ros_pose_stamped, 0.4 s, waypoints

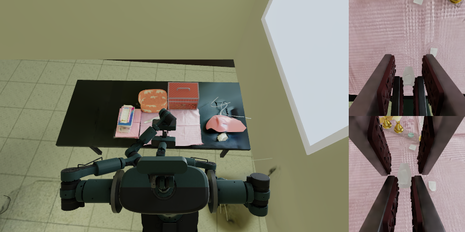R 421 28 54, 71 -4 -70, -6 -100 0, 9. L 447 27 60, 0 -2 -100, -5 -100 2, 21. Camera -102 -40 1308, 48 0 -88, 1 -100 0
right_pose: {position: {x: 0.4212, y: 0.0284, z: 0.0539}, orientation: {x: 0.923, y: -0.026, z: 0.384, w: 0.013}}
right_gripper: {position: 0.0085}
left_pose: {position: {x: 0.4465, y: 0.0272, z: 0.0603}, orientation: {x: 1.000, y: -0.024, z: 0.000, w: 0.010}}
left_gripper: {position: 0.0211}

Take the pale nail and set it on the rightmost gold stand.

right_pose: {position: {x: 0.4214, y: 0.0284, z: 0.0541}, orientation: {x: 0.923, y: -0.026, z: 0.384, w: 0.014}}
right_gripper: {position: 0.0040}
left_pose: {position: {x: 0.4587, y: 0.0389, z: 0.0916}, orientation: {x: 1.000, y: -0.024, z: 0.000, w: 0.009}}
left_gripper: {position: 0.0243}
